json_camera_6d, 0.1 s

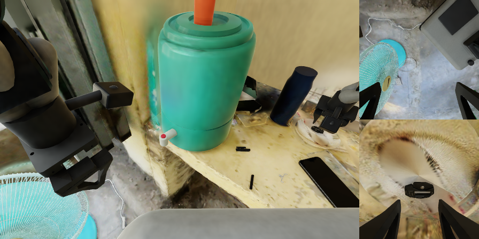R 509 15 632, 9 62 78, -77 -46 45, 44. L -155 70 285, 1 65 76, 72 52 -46, 89. Base. Camera 500, 0 -71 -71
{"right": {"position": [0.509, 0.015, 0.632], "rotation": [-0.637, 0.638, -0.433, -0.765, -0.456, 0.454], "gripper": 0.044}, "left": {"position": [-0.155, 0.070, 0.285], "rotation": [0.694, -0.551, 0.463, 0.720, 0.521, -0.458], "gripper": 0.089}, "base": [0.000, 0.000, 0.000]}

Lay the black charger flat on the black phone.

{"right": {"position": [0.508, 0.004, 0.621], "rotation": [-0.634, 0.638, -0.436, -0.768, -0.455, 0.451], "gripper": 0.084}, "left": {"position": [-0.155, 0.070, 0.285], "rotation": [0.694, -0.551, 0.463, 0.720, 0.522, -0.458], "gripper": 0.089}, "base": [0.000, 0.000, 0.000]}
